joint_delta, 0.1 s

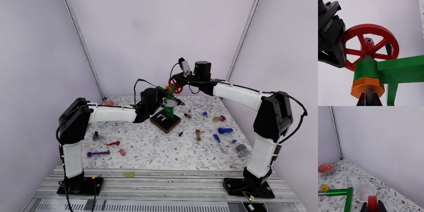R joints 32 107 95 2 -13 -2, 484 -78 358, 73 67 -15, 67 -74 1, 12. L joints -53 113 80 31 -24 96, 407 -28 299, 88 -48 0, 6 10 -99, 9. Camera -176 4 666, 77 2 -64, 1 -100 -2

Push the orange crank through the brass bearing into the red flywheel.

R499500501496457508488 L506502487531520509491
